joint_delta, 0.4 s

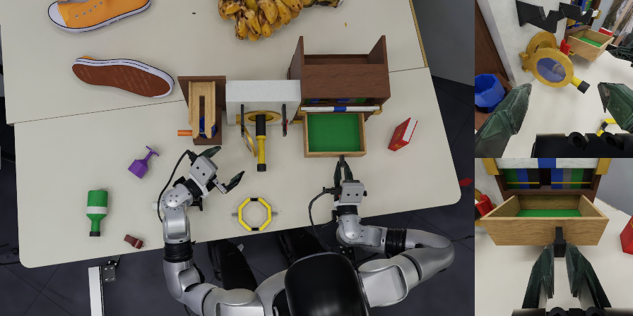R joints -17 -63 65 -33 41 -20 -75, 267 -182 77, 97 -19 -18, -19 -98 1, 12. L joints -27 40 2 -4 -30 36 -56, 330 94 119, 45 -85 -28, -86 -50 12, 82. Camera 140 118 1106, 19 -4 -98, -21 -98 0

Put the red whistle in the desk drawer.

R500493504490497502496522
